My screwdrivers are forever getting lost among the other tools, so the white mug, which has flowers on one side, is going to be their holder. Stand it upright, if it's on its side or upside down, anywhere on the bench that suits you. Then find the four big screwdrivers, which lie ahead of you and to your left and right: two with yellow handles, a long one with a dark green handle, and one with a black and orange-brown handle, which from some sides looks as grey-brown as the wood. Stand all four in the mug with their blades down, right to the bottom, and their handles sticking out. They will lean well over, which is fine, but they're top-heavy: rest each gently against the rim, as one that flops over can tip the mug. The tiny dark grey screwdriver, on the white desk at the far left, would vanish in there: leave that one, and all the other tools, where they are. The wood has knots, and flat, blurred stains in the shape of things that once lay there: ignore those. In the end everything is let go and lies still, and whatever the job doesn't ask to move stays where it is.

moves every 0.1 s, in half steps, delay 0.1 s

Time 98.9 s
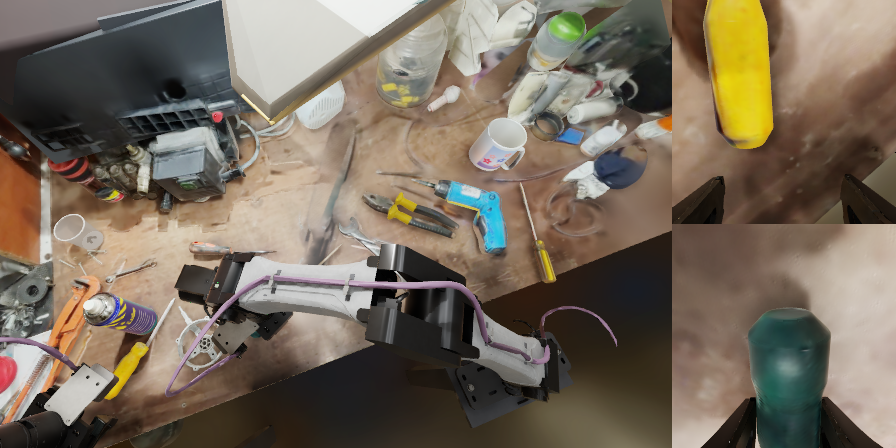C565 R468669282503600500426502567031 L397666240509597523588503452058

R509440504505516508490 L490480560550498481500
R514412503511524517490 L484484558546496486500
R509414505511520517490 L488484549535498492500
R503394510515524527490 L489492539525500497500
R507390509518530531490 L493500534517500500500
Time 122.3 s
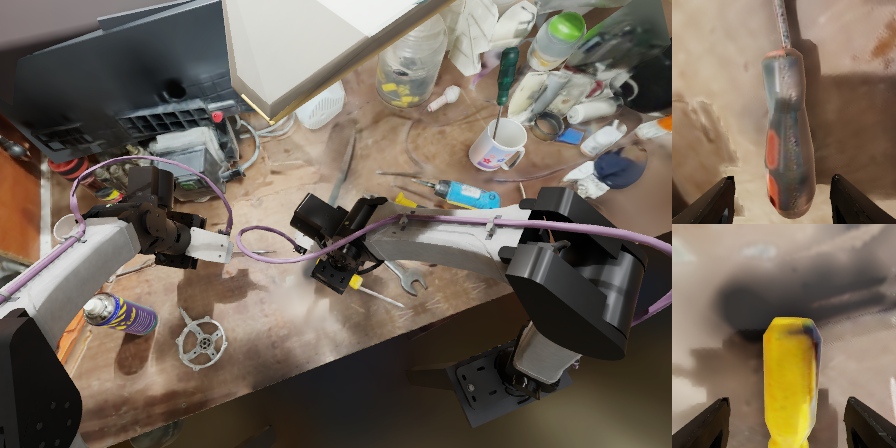C565 R502663302485599506549502587058 L428667317502597526483526405048

R493524508 L503518510
R493524508 L503518508
R493522506 L503518508
R493524506 L504516506
R496522505 L504516506499502497500
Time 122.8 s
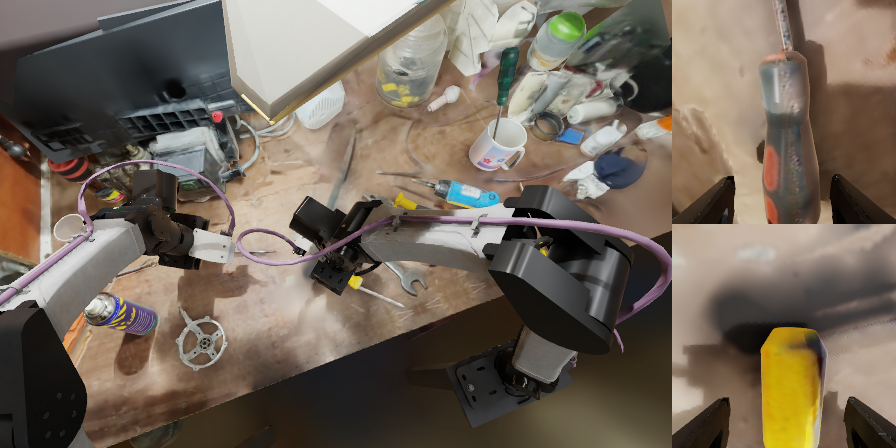C565 R502667303486599506549502587058 L428671318502597526483526405048

R496518505 L505512504
R496514505 L505506504
R496512505 L504500506
R496510505 L503496508
R496510505 L503496508
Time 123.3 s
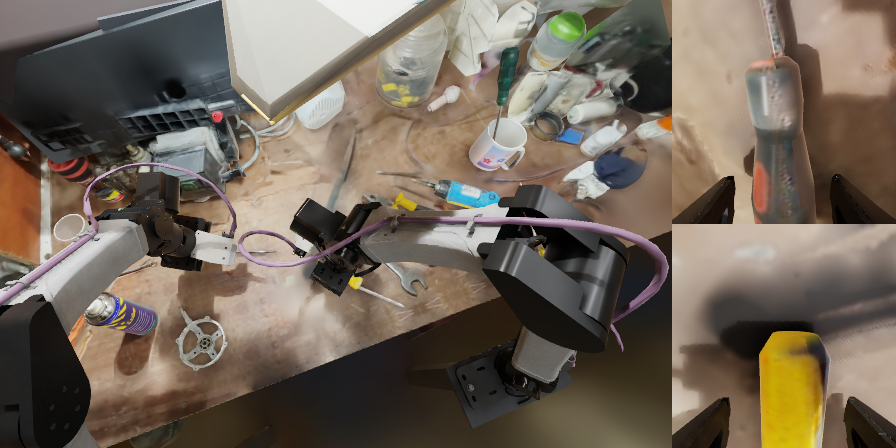C565 R502668303485599506549502587058 L428673318502597525483525405048

R499508504 L503496508
R499504504 L503496508
R497500501 L503496508
L502496507
L500496506
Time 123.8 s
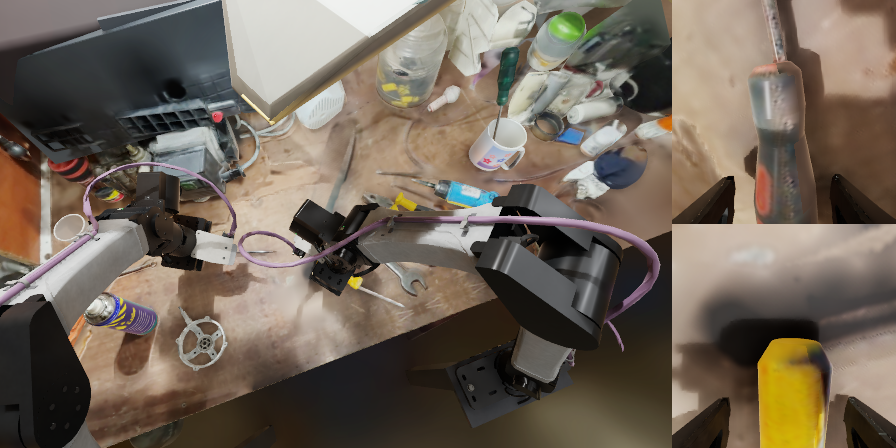C565 R501669303485599506549502587058 L428673318503597525483525405048

L500498504
hold
hold
hold
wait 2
R502500501498500499460 L500500500500500500460
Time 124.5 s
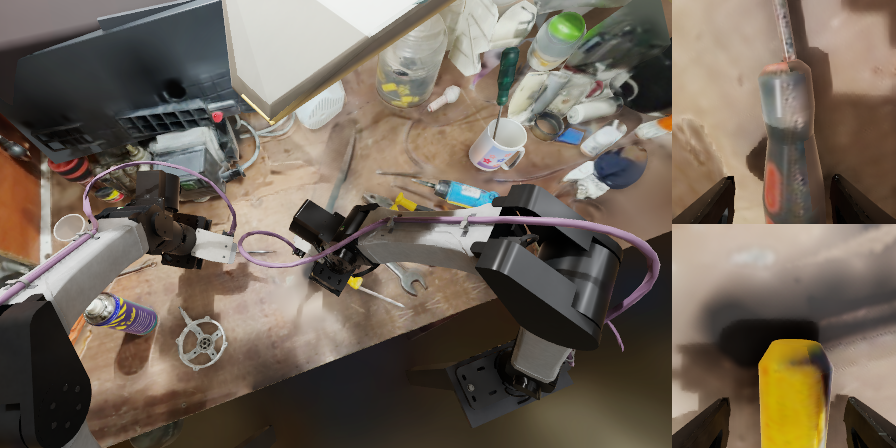C565 R501669303485599506549502587058 L428672319504597525483526405048

R502500501498500499460 L500500500500500500460
R500502500498500499462 L500500500500500500474
R502502501498500499468 L500500500500500500474
R502502501499500497468 L501502498500500500474
R504502500499500497468 L500502494
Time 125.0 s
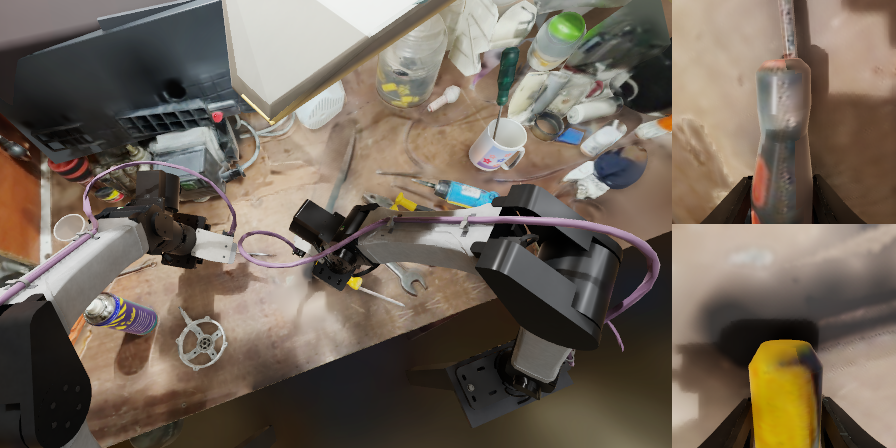C565 R501669303485599507549501587033 L428672319504597525483526405028

R505488498 L500490494497500501490
R508474495496500499490 L501476492
R514446503496504509490 L514466492
R518418515497506520490 L524456494502502501490
R512414518500506523490 L522456498
R517406528504508529490 L537456499506504500490
R522412526505508532490 L543456500508502501490
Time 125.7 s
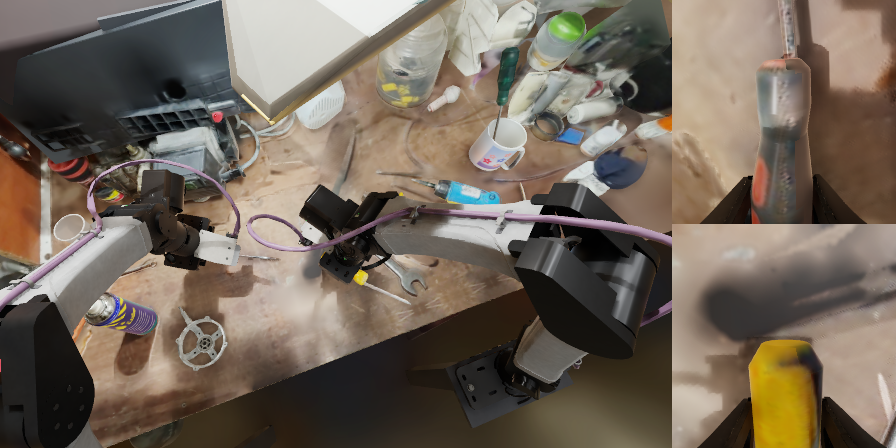C565 R505660306479598506553506584033 L432672317504597522480523405028

R531414525504508534490 L549458500508502501490
R532406534507508537490 L552462494508502501490
R529404537511508539490 L549468489506502500490
R528404534513506539490 L546472486506502502490
R528406532515504540490 L546472488506502502490
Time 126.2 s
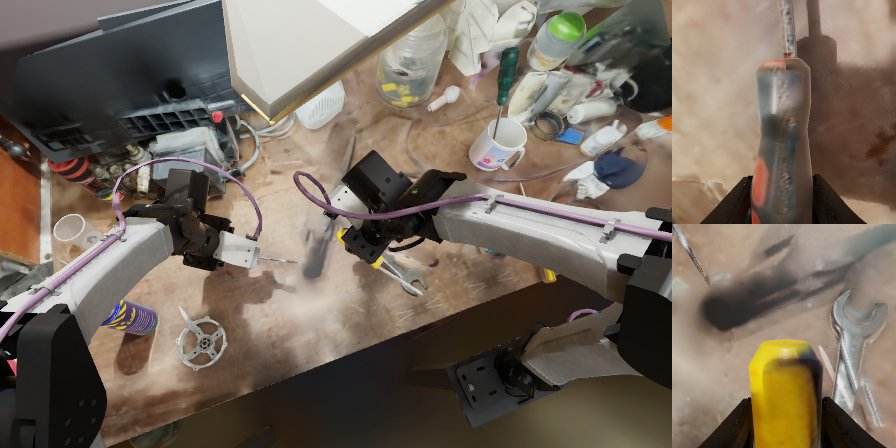C565 R514647311463592511560514579033 L443670316507597522475523406028

R528406534517504539490 L547472488506502502490
R527406536519502540490 L547470490507502503490
R528404539523502539490 L545470489507502503490
R531404538526502538490 L545470489507502503490
R531402538529502537490 L544470491507502503490
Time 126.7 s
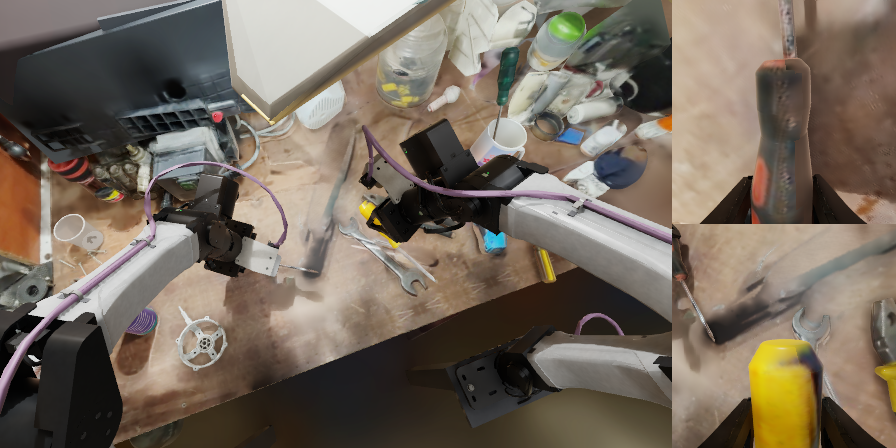C565 R523634318449583521563520575033 L455670313508597521470523407028

R531402538533500536490 L544470491507502503490
R532402540535500537490 L545470489508502501490
R536402540536500535490 L546470492508502501490
R517422528530496527490 L527472496508498501490
R520420527533496526490 L529472496508498501490
